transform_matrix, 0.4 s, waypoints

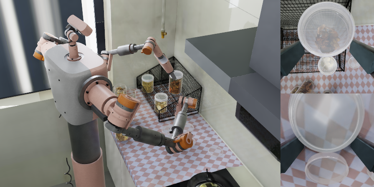R 495 -218 14, 0 0 -100, 65 76 0, 76. L 648 38 292, 47 -14 -87, -28 -96 0, 75. Camera -549 -1267 1354, 49 67 -56, 81 -59 0
right matrix: -0.764 0.646 0.003 0.495 0.646 0.764 -0.005 -0.218 -0.005 -0.002 -1.000 0.014; gripper: 0.076
left matrix: 0.837 -0.285 0.467 0.648 -0.248 -0.959 -0.139 0.038 0.487 0.001 -0.873 0.292; gripper: 0.075

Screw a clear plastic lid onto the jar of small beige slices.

right matrix: -0.791 0.612 0.006 0.450 0.612 0.791 -0.008 -0.203 -0.010 -0.003 -1.000 0.116; gripper: 0.070
left matrix: 0.837 -0.283 0.467 0.651 -0.248 -0.959 -0.136 0.040 0.487 -0.002 -0.874 0.219; gripper: 0.069
